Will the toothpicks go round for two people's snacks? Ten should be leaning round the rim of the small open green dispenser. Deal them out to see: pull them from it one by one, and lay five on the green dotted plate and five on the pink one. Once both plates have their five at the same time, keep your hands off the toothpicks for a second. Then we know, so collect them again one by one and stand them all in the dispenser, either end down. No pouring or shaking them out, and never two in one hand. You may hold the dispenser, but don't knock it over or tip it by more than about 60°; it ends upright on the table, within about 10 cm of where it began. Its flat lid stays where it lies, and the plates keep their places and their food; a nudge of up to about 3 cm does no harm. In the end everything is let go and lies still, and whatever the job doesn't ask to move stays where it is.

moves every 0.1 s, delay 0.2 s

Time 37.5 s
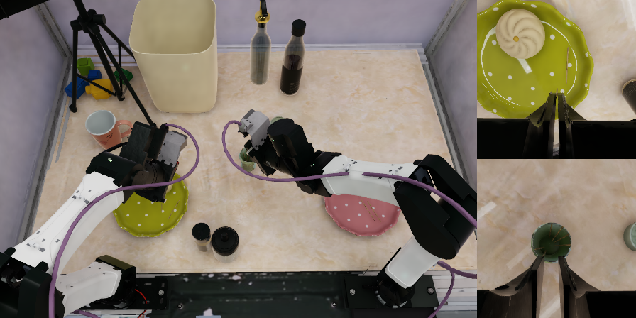C562 R507717367442556559565489575013 L453715339517590539591502458000

R492493500504497504500 L498507493497499501500
R492493500504497504500 L498508493497500501500
R493493501504498503500 L498507494497500501500
R495494501503499503500 L499505496
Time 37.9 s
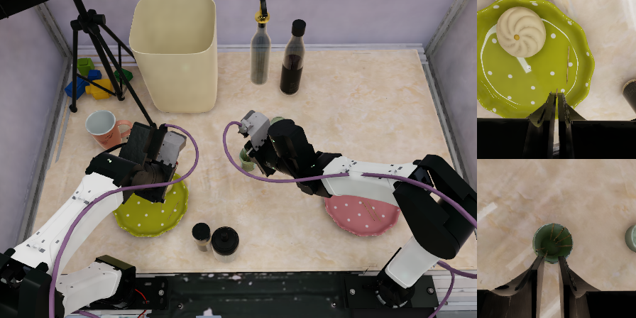C562 R506717367440554559565489576013 L453716339516591539591501458000

R498497501 L500502498
hold
L499501499
hold
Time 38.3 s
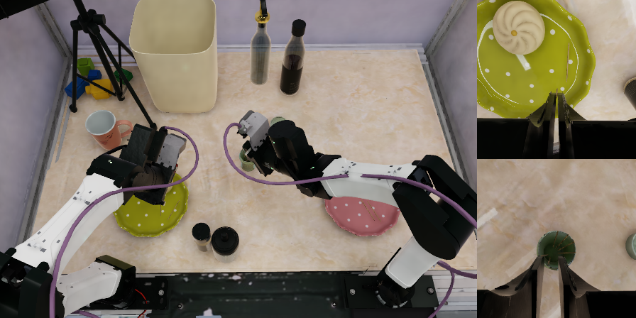C562 R505716367438551560564488576013 L452717338516591538591501458000

hold
hold
hold
hold
hold
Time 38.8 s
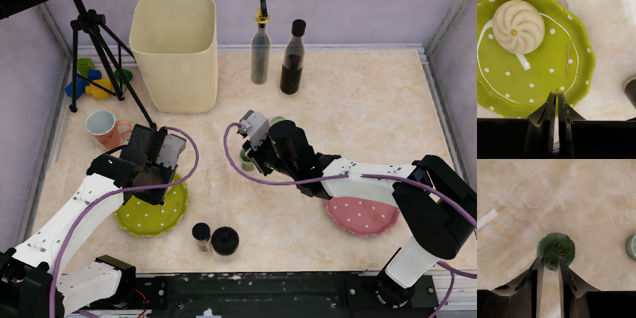C562 R505716367438550560564488576013 L452717338516591537591501458000

hold
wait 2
R501503499 L499505497494500502500
R501504499499500499500 L497511494488500505500
R501507499498500498500 L496516492479500509500
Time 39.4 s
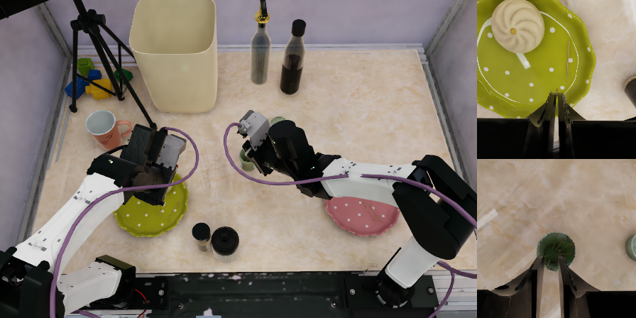C562 R505716367438550560564488576013 L452717337515592536591501458000

R501508500 L497515495475500512500
R501511499498500498500 L501514504476500512500
R501513499497500497500 L503517508477500511500
R501513499497500497500 L506521513486500507500
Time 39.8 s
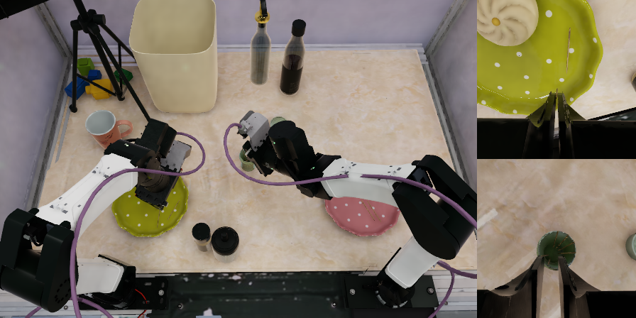C562 R505716367438551560564489576013 L451724336505599511591500458000

R501513499497500497500 L508527517495500503500
R501510499498500498500 L506526511499500501500
R501509499498500498500 L505522507
R501507500 L503516503500500500514
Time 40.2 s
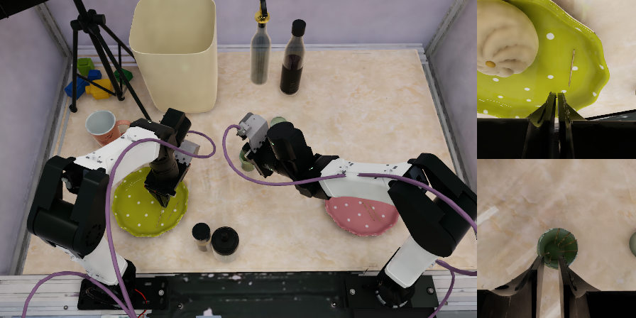C562 R505719367439553559564489576013 L452731340499600498591500458000

R501507500 L502511500500500500508
R501507500 L502506499500500500507
R501506500 L502502499
R501505500 L501501498
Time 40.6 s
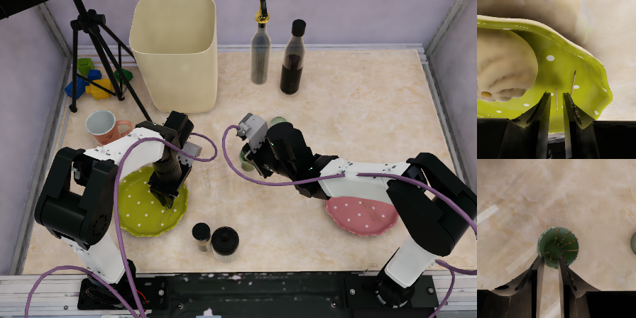C562 R505719367439553559563489576013 L453734341499600499591500458007

R501503500 L501501498
L501501498
L501501498
hold
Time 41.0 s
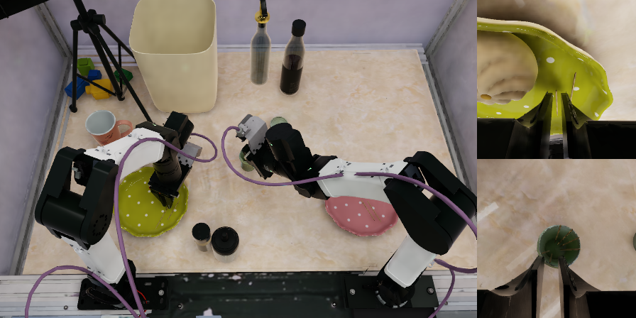C562 R505721367439554558563489577013 L453735341499600499591500458007

hold
hold
hold
hold
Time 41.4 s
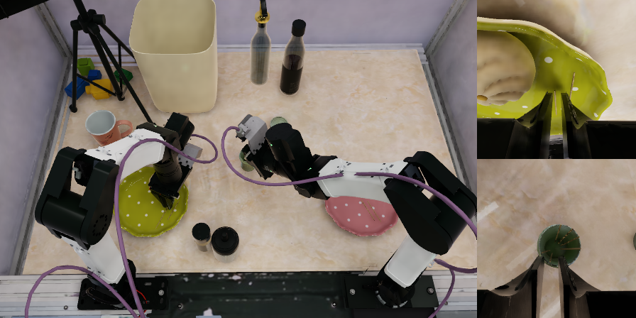C562 R505721367440555558563489577013 L453735340499600498591500458007

R499499500500500500487
R499499500500500500487
R499499500500500500493
hold
hold
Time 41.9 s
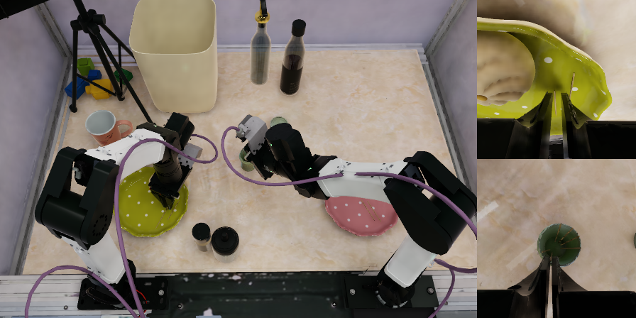C562 R505721367440555558563489577001 L453735340499600498591500458007

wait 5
R499491502502500501500
R499485502503500503500
R501478502501500501500 L503484500500504499500
R503471502499500499500 L505469499501508499500
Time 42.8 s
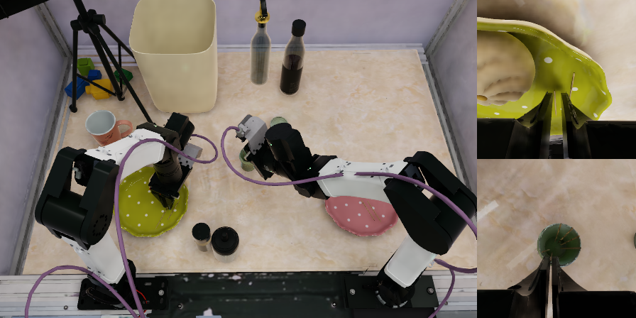C562 R505721367440555558563489577001 L453735340499600498591500458007

R503458502 L517457509507515494500
R502448501 L528449522514522490500
R507449498500501501500 L541451531519531484506
R512456495499502500500 L549456533520536480506
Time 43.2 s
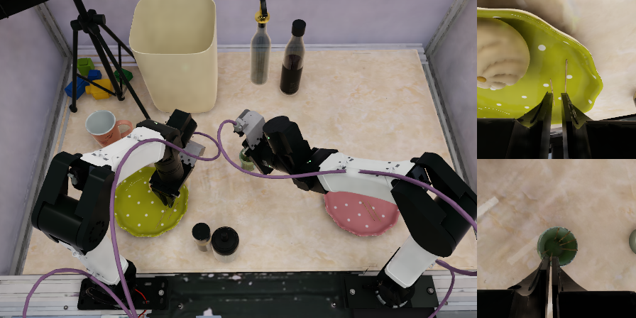C562 R505713367441557557563489577001 L456727342502600504587501450007

R523470490496505497500 L556461533520542475505
R532480486494507495500 L562460536521545471500
R544488482491510493500 L567460539521548465500
R551491480490512493500 L571459540521549462500
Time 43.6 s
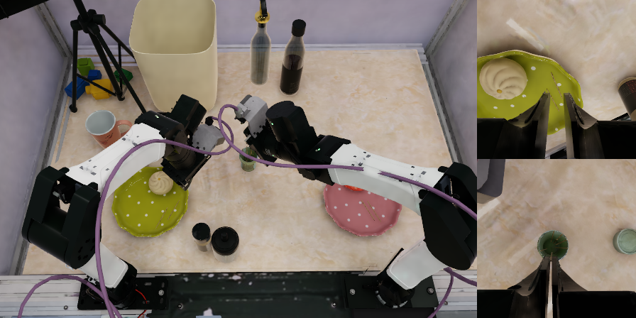C562 R508703365442559556563490577001 L468717349522596515566497425013

R558494477488514493500 L569466538518548460500
R563498474487515492500 L564476536514547461500
R567506470486515492500 L555486534508542463500
R570513466484515491500 L550489531505539465500
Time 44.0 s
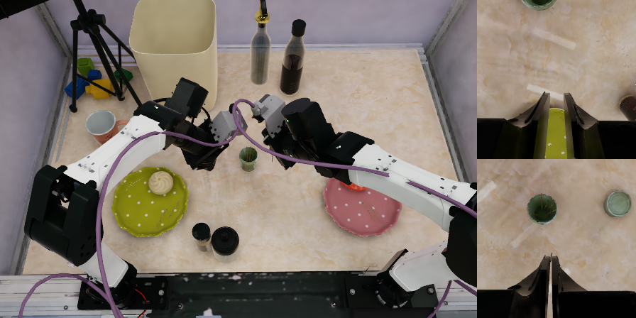C562 R522700360452568555570492571001 L485710359557581511528493404013

R571521464482514490500 L544488528503533468500
R570523463481513491500 L538487524501528472500
R566523465482512492500 L528488519500521478500
R562524465483511493500 L521490516500515483500
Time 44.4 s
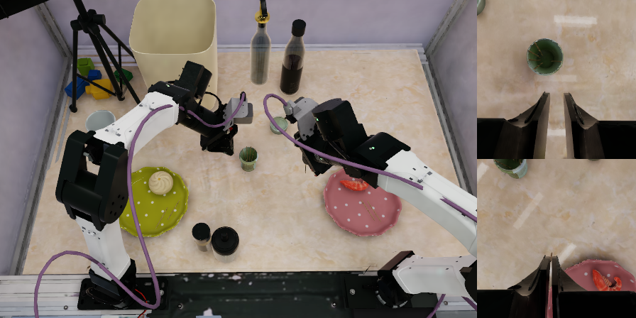C562 R542701354466578552579494561001 L497712370576565492497491400013

R556525468485509495500 L512498510501509487500
R551527472486507496500 L507505507501505490500
R544530475488506497500 L504510503500503492500
R537532479490504497500 L502514501499502494500
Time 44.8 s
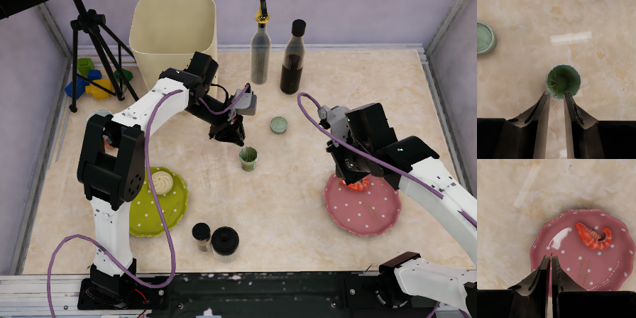C562 R560707347477586545587498549001 L502712374580558485486493401013

R526529481492503498500 L501512500498502494500
R519524484494502499500 L502508500498502494500
R509514489497501500500 L502502502498502494500
R504508493 L502501502499502494500
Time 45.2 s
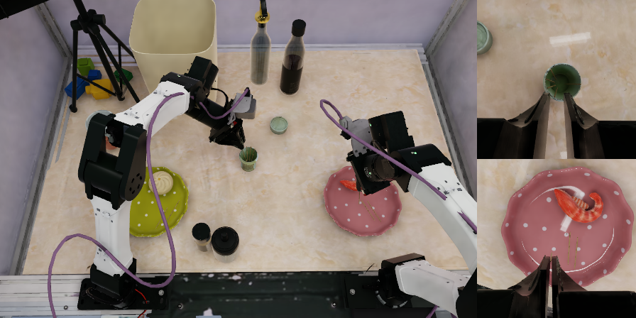C562 R571715342483591537590499543001 L502716373580558484486493401013

R501504495 L502501502498502494500
R500504496 L502500502498502494500
R500504496 L502499502499501495500
R500504496 L502497501500501496500
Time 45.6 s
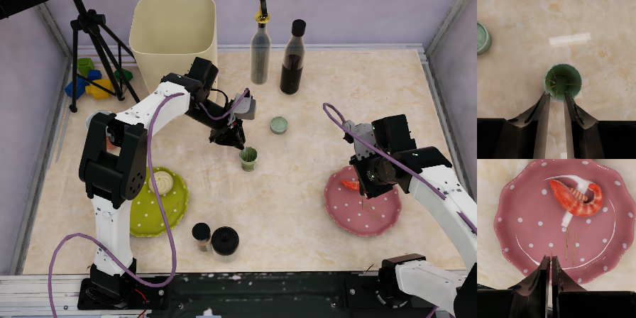C562 R572716342483592536591499543001 L502716374581557483485492401013

R500503497 L503494501501501497500
L503495500
L501496501
L501497501
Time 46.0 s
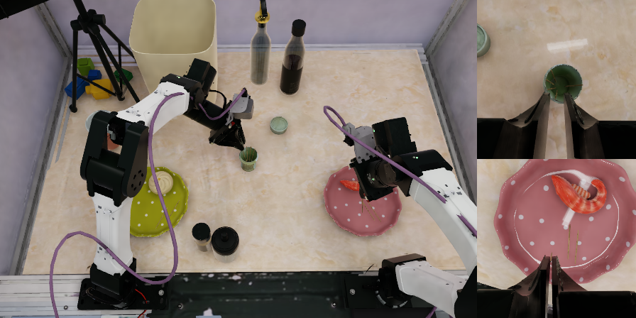C562 R572717340483592536590500543001 L502717374582554482484491402013

L500498501
L500498502
L500498501
L500498501
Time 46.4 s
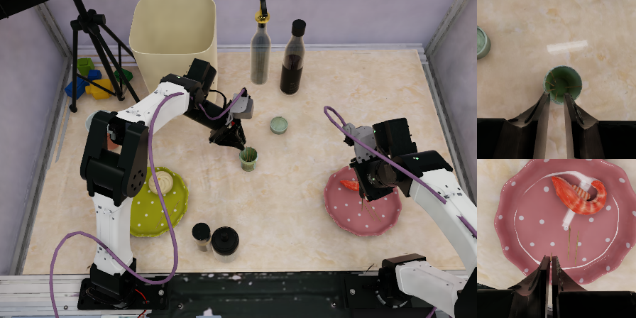C562 R572717341482591537590500543001 L502716374582553482484492402013

L500498501
L500498501
L500498501
L500498501
L500498501
L500498501
L499498501
hold
R503506497494500497500 L499501501
R505511494488501494500 L500503500499500501500
R505518492478501489500 L500505499
R506519492472501485500 L499508499498500501500
R503518499472501485500 L499511499497500502500
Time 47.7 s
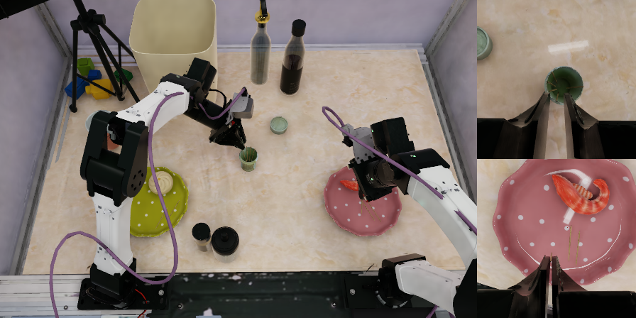C562 R572720340484594531590501543001 L503716374583553482484492402013

R500519501474500485500 L498514498496500502500
R497522507483501490500 L499515498496500502500
R494527510491500494500 L498518497495500502500
R496526505496501496500 L499518497495500502500
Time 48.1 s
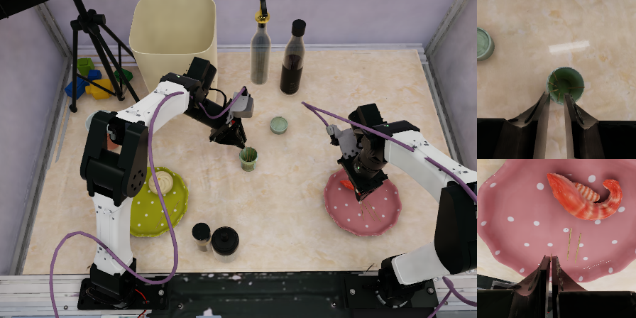C562 R572727343497600503590502543001 L503716374583553482484493402013

R497523501497500497500 L498519497495500503500
R499516497497500497514 L499518497495500502500
R500511495497500497508 L499516497495500502500
R500507494497500497507 L498515497496500502500
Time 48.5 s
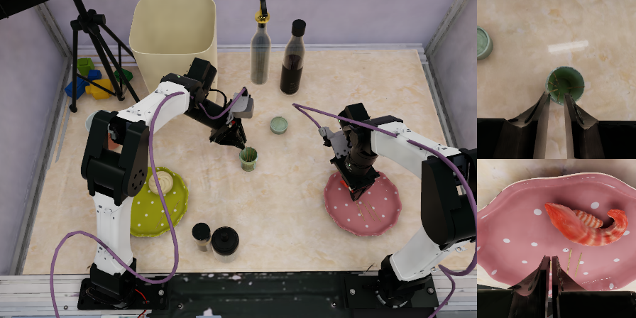C562 R571733344498600500590502543002 L503717374583553482484492402013

R500503495498500497500 L499515497496500502500
R500502495498500497500 L499514497496500502500
R500501494497500497500 L499513497496500502500
R500501494497500497500 L498510498497500501500
